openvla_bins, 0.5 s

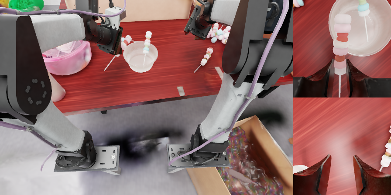R 204 -286 674, 4 -26 97, 91 41 7, 42. L -119 -199 622, 41 -17 90, 84 46 -30, 21. Camera 566, 1 -50 -87

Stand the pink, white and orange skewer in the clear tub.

128 128 128 128 128 128 125 162 114 119 146 169 180 52
